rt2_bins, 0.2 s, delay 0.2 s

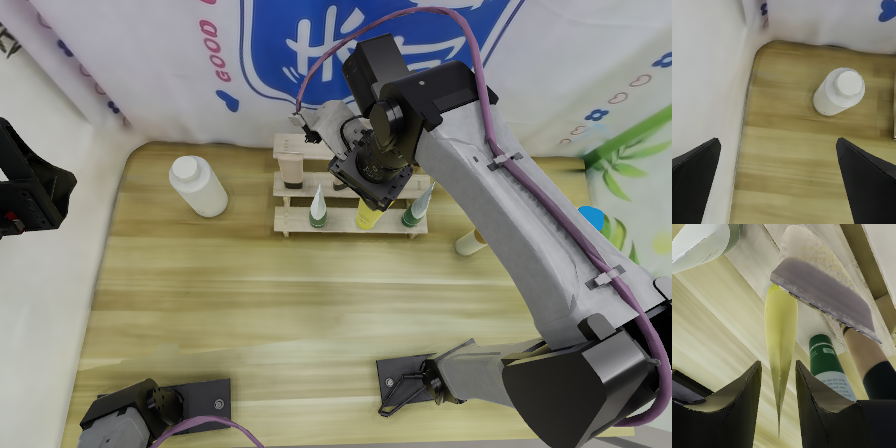R 286 -134 162, 14 16 -98, 76 -65 0, 25. L 275 271 316, 83 -1 -55, -1 -100 1, 87. Camera 85 -20 663, 31 -9 -95, -11 -99 6

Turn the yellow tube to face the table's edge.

0 128 128 128 128 128 128 194 128 128 128 128 128 128 0
